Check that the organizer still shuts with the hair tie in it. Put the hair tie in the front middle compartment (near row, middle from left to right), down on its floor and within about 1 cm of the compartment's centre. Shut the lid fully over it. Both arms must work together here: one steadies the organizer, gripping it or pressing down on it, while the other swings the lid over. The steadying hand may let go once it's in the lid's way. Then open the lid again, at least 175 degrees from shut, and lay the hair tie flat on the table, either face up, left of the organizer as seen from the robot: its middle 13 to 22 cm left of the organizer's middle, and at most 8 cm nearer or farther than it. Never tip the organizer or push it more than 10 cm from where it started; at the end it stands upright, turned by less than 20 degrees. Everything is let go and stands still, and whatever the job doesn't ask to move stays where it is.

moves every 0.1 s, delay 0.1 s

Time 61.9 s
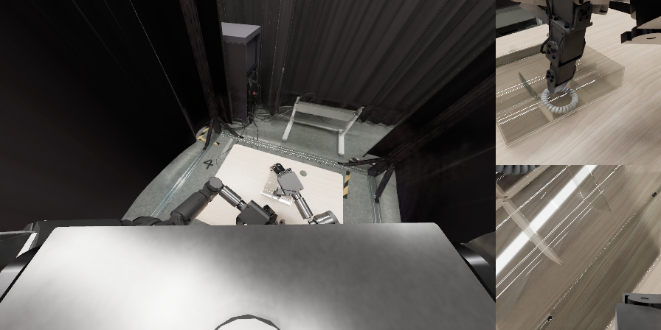C555 R545685344487593534478531407124e579627236 L519677299524575562594498466110e432614266 E500556

R502505496501506501500
R501508500
R500510502
R501509502
R501508502
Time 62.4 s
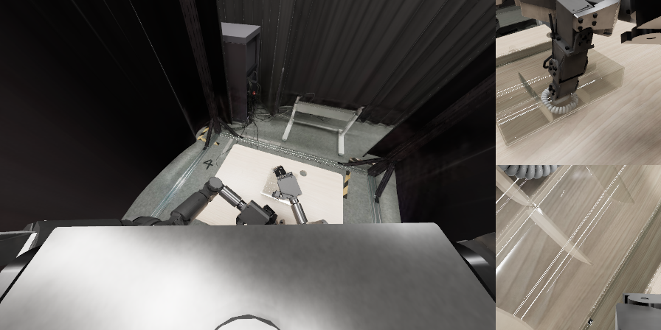C555 R545689343488593535472531409124e575625239 L519677299524575562594498466110e432614266 E500556

R500504501
hold
hold
hold
L496500504496496499500
L492500507493493498500
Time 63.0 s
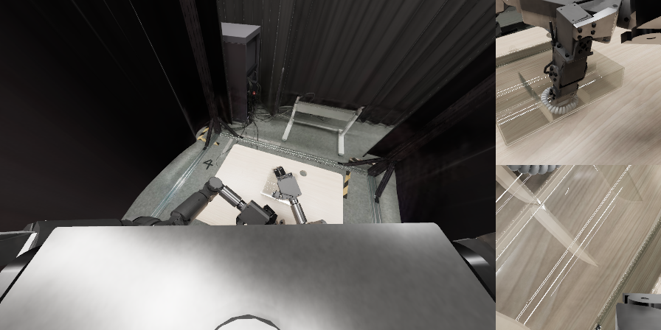C555 R545691344488593535472531409124e576625242 L519677300523576561595497468110e432615266 E500556

L484499512488487497500
L478499517483482497500
L477500517481480496496
L476500519481479496500
L475500519481479496500
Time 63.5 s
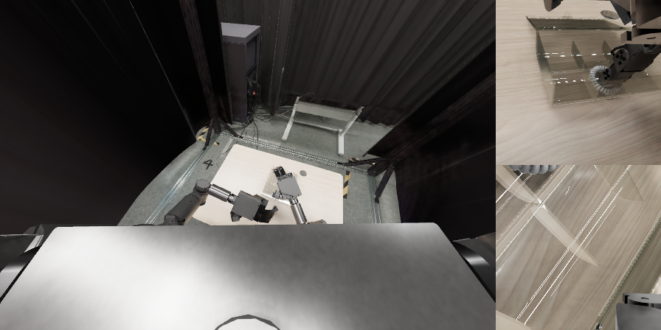C555 R545691344488593535472531409124e576625242 L507677309511591541599486503104e428618262 E500556

L476500518482479496500
L480500518482479496500
L483500518481479496500
L491500516481479496495
L499500514482479496495
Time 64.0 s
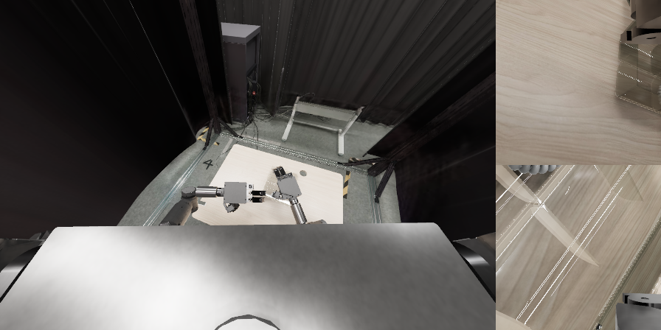C555 R545691344488593535472531409124e576625242 L497677319508599509588489547099e430621256 E500556

L507501511482479496500
L513501509481479496500
L518500508481480495500
L520501508481479495500
L521501508481479496500
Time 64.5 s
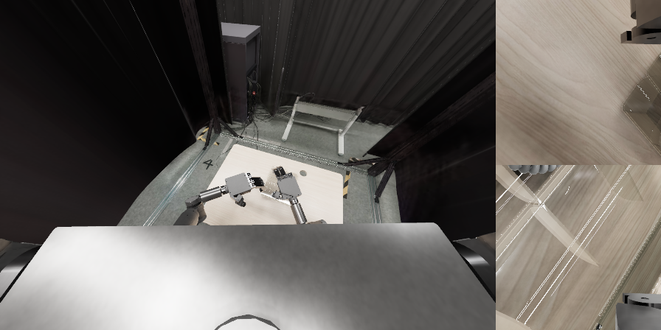C555 R545691344488593535472531409124e576625242 L504678324519596478562505578098e441616249 E500556

L521501508481479496500
L521500508482480496500
L520500507482481496500e518484492
L515503504488487497500e506494495
L509507502494493499500
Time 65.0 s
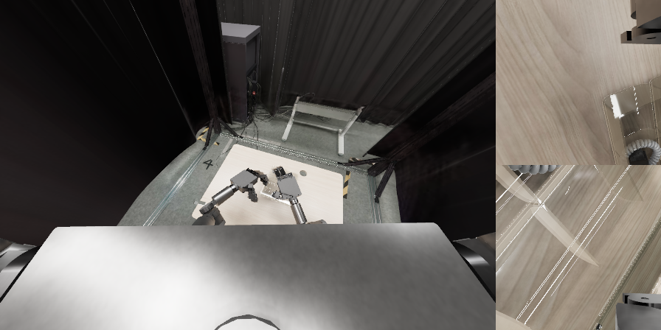C555 R545691344488593535472531409124e576625242 L513679328537584460533529590098e452609246 E500556

L506509501497497499500
L504510500
L502505501e492506502
Le494505498
hold
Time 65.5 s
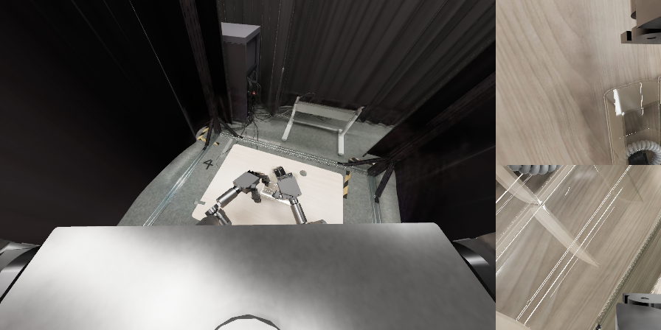C555 R545691344488593535472531409124e576625242 L515682329539583459530531590098e451609247 E500556

hold
hold
hold
hold
L503501501500500500492
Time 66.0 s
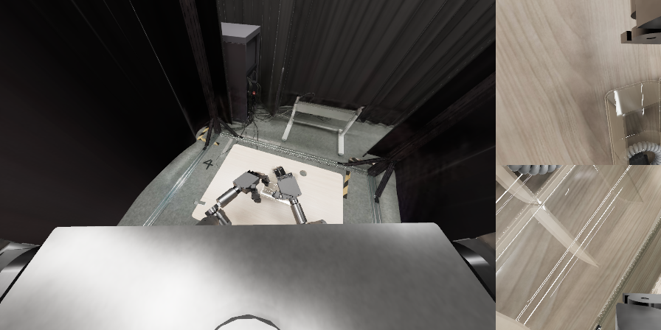C555 R545691344488593535472531409124e576625242 L515682329538583459531531590098e451609248 E500556

L507502503500500500492
L509503505500500500491
L509503506500500500490
L508502505499500500494e494501511
L507503504499500500492e494501511
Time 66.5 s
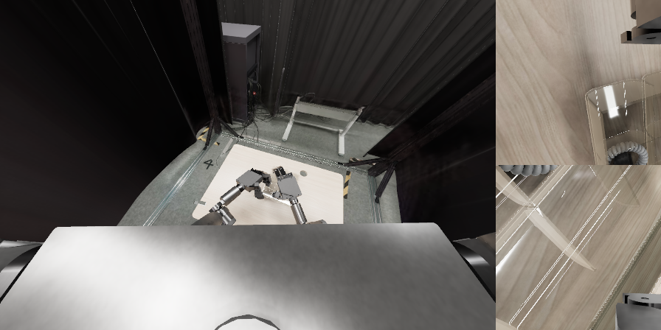C555 R546691344488593535472531409124e576625242 L520682332539583460531529591071e450608253 E500556

L503503502
hold
L499503499
hold
L499502498
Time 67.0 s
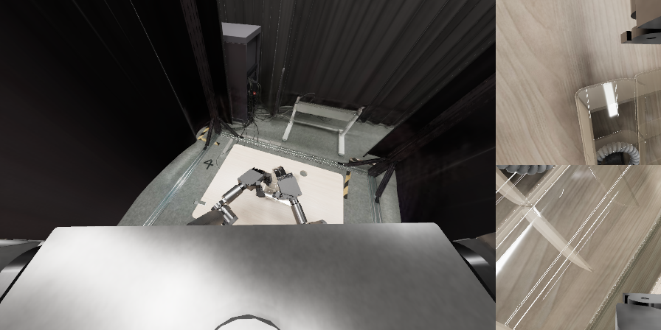C555 R546691344488593535472531409124e576625242 L521682333539583460531529591067e449608256 E500556

L499502498
L499502498
L500502499
L500502499
L499502499
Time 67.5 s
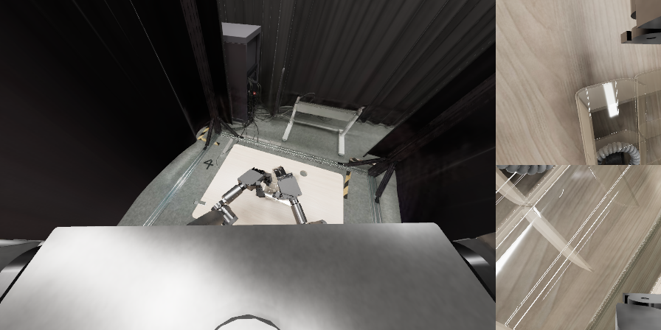C555 R546691344488593535472531409124e576625242 L521682333539583460531529591067e449608256 E500556

L499502498
L500502498
L500502499
hold
L499502498
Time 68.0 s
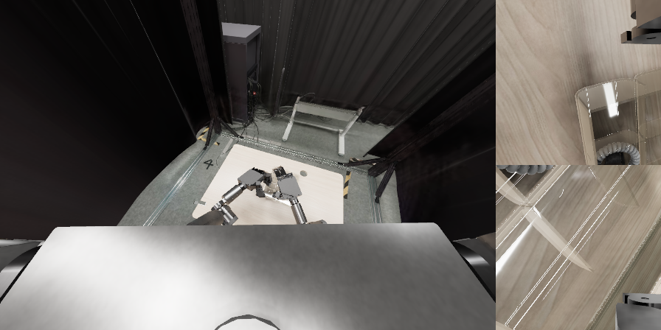C555 R546691344488593535472531409124e576625242 L521682333539583460531529591067e449608256 E500556

L499502498
L500502499
L500502499
L499502498
L499502498
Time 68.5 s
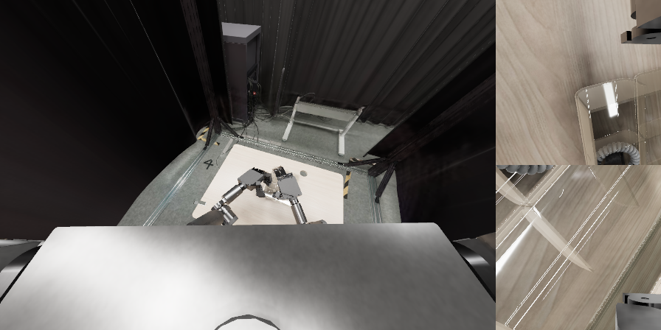C555 R546691344488593535472531409124e576625242 L521682333539583460531529591067e449608256 E500556

L500502499
hold
L499502498
L499502498
L499502499
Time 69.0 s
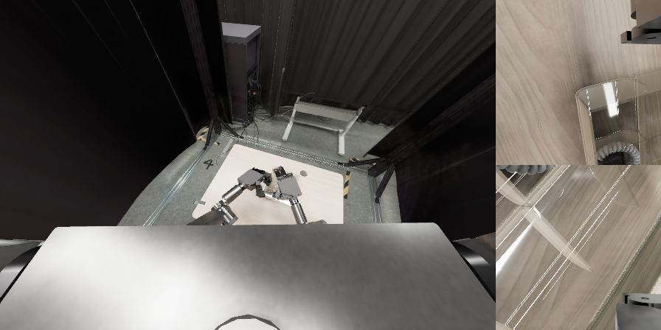C555 R546691344488593535472531409124e576625242 L521682333539583460531529591067e449608256 E500556

L500502499
R503500500500502500500 L500502498
R505499501500503500500 L499502498
R505499503 L499502498
R503500504 L500502499
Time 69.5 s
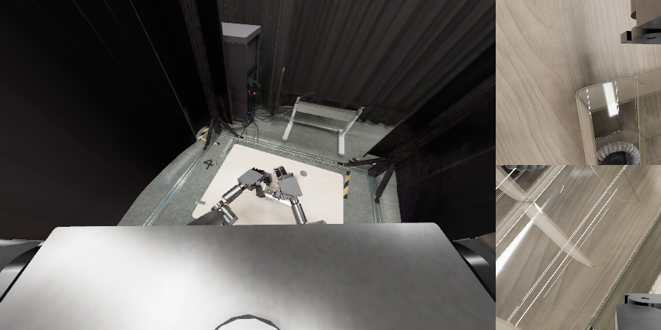C555 R547690344489593536470531410124e576625242 L521682333539583460531529591067e449608256 E500556

R502500503 L500502499
L499502499
L499502499
L499502498
L499502499
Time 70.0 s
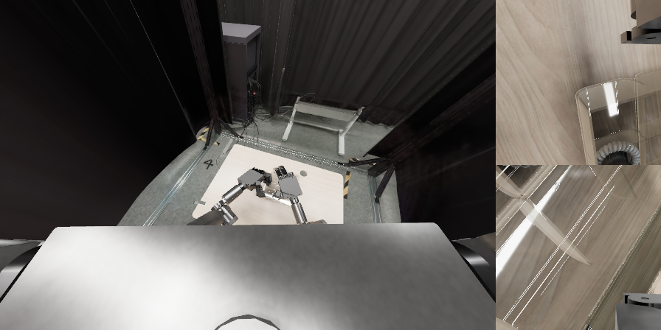C555 R547690345488593535470531410124e576625242 L521682333539583460531529591067e449608256 E500556

L500502499
L500502499
L499502499
L499502498
L499502498
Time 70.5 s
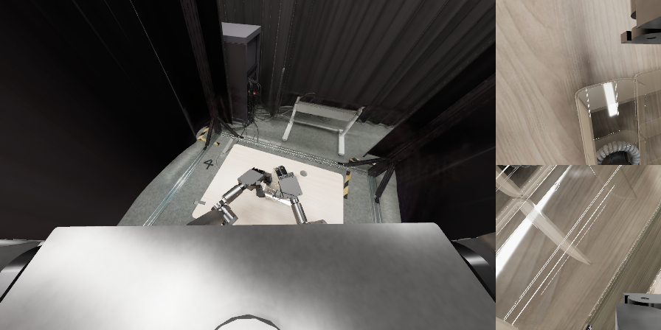C555 R547690345488593535470531410124e576625242 L521682333539583460531529590067e449608256 E500556

L499502499
L500502499
L500502498
L499502499
L499502499
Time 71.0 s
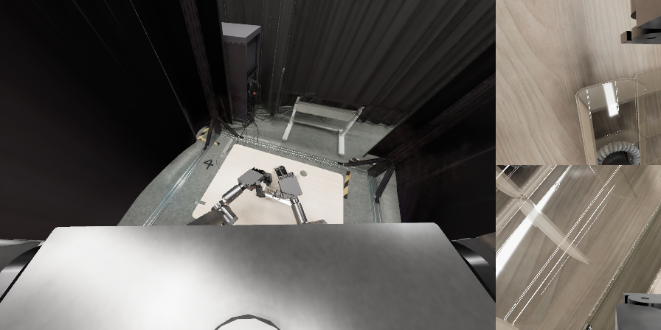C555 R547690345488593535470531410124e576625243 L521682333539583460531529591067e449608256 E500556

R501500501 L500502499
R501500502 L499502498
R500497503501498501500 L499502498
R499495503502496501500 L499502499
R500495503502495502500 L499502499
R500494504502495503500 L499502499
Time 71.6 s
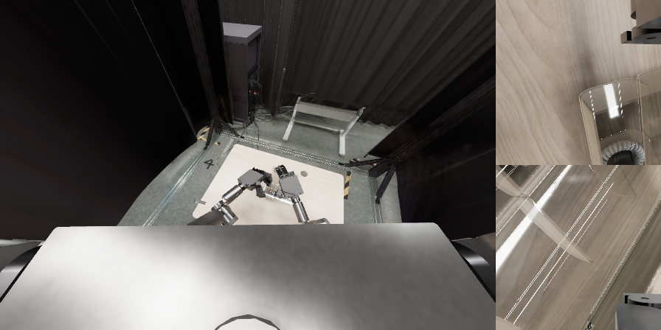C555 R548690346485592536474531409124e578626243 L522682333539583460531529590068e449608256 E500556

R500496502502497501500 L500502499
L499502499
L499502499
L500502498
L500502498
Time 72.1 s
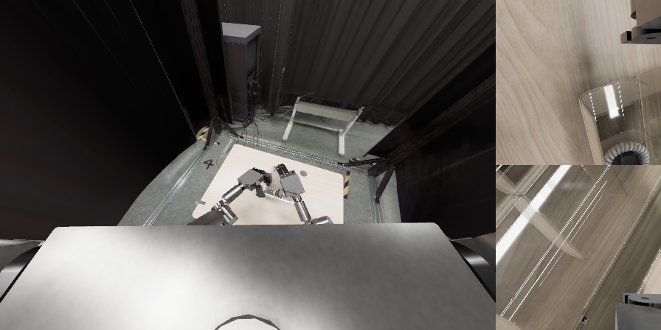C555 R548689347484591537476533409124e581627244 L521682333539583460531529590068e449608256 E500556

L499502499
L499502499
L499502499
L499502499
L499502499
L500502498
L500502498
L499502499
R500497501 L499502499
R500495502 L499502499
R501495503500499499500 L499502499
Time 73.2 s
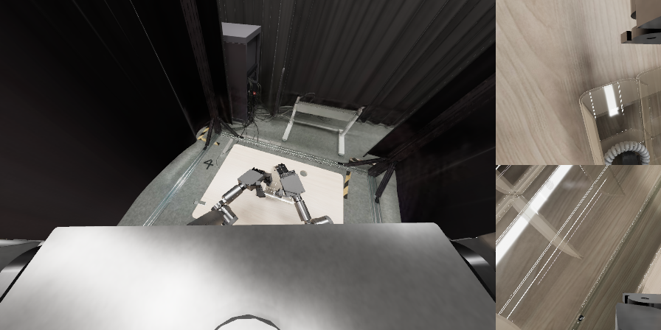C555 R548688347484591537476533409124e580627244 L521682333539583460531529590068e449608256 E500556

R501495503 L500502498
R501494503501499499500 L500502499
R501495503 L499502499
R502496504 L499502499
R502496506 L499502499
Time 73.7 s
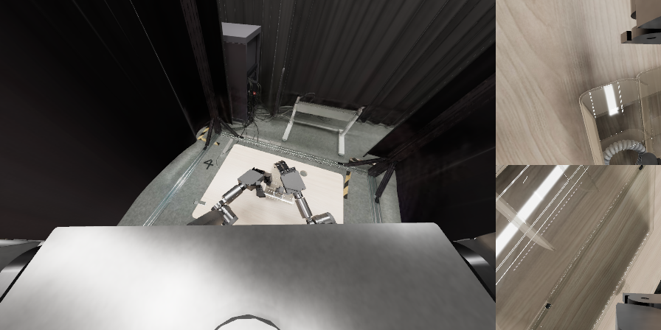C555 R548683350483591539477535409124e580627242 L522682333539583460531529590068e449608256 E500556

R501498503 L499502499
L499502499
L499502499
L499502499
L499502499
L499502499
L499502499
L499502498
L499502499
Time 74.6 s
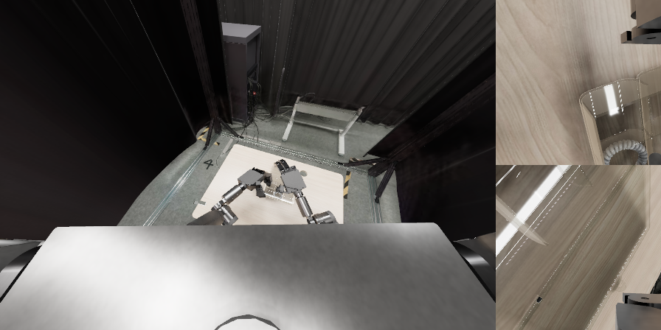C555 R548683350483591539477535409124e580627242 L521682333539583460531529590068e449608256 E500556

L500502499
L500502499
L499502499
L499502499
L499502499
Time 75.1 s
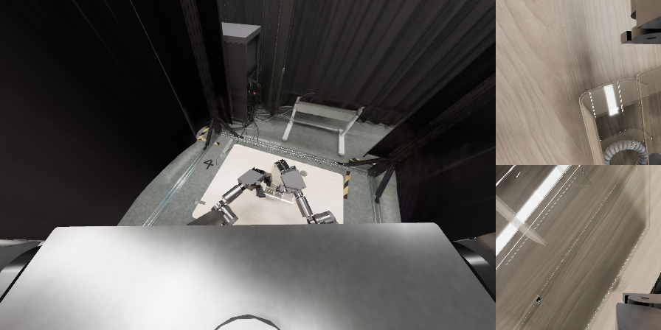C555 R549683350483591539477535409124e580627241 L522682333539583460531529590068e449608256 E500556

R499501494499498499500 L499502499
R498502488498496498500 L499502499
R499508488498497498500 L499502499
R500513489498499498500 L499502499
R500512494 L499502499
R501510499 L499502499
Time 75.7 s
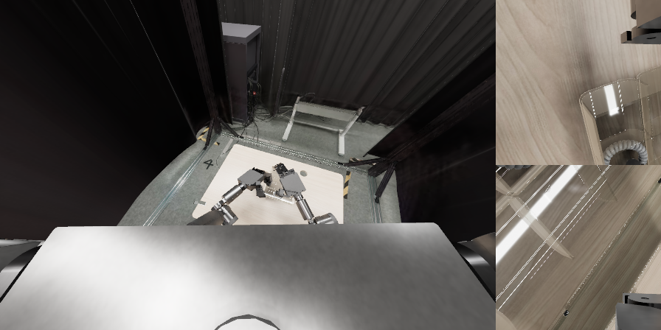C555 R547688345484593534482532407124e581627240 L522682333539583460531529590068e449608256 E500556

R501509501 L499502499
R501507502 L499502498
R500504501 L499502499
L499502499
L500502499
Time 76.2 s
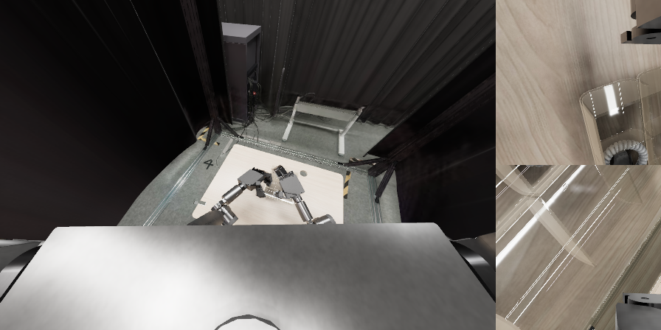C555 R548691345484593535482532407124e583627244 L521682333539583460531529590068e449608255 E500556

L500502499
L499502499
L499502499
L499502499
L499502499
L499502499
L499502498
L499502499
L500502499
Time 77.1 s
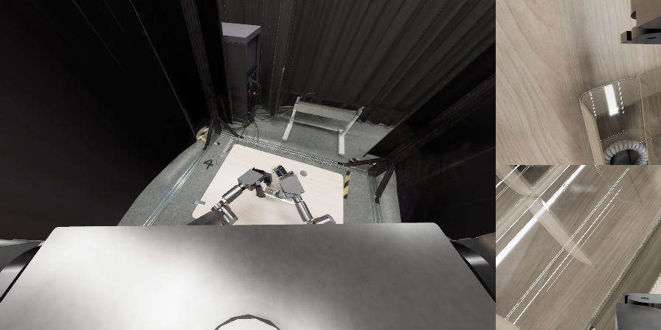C555 R548691345484593535482532407124e583627244 L522682333539583460531529590068e449608256 E500556

L500502499
L499502499
L499502499
L499502498
R502501504 L499502498
